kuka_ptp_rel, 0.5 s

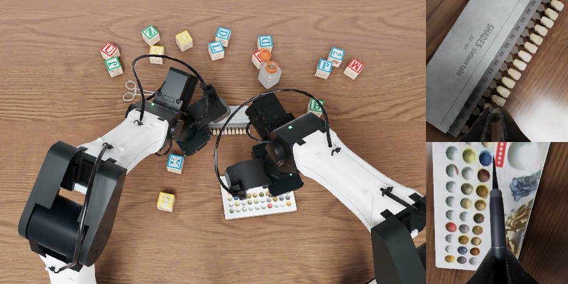R joints 29 99 63 -52 -4 -81, 263 -97 61, 2 7 -100, 94 32 4, 8. L joints -25 113 68 -21 15 30, 379 38 28, 25 -39 -89, -83 -55 0, 8. Camera 21 36 910, 35 -2 -93, -1 -100 2

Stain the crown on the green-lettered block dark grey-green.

R: GRIP(0.0)
L: PTP_REL {A1 7.42, A2 -1.76, A3 12.69, A4 -20.98, A5 -2.01, A6 8.95}
L: GRIP(0.0)
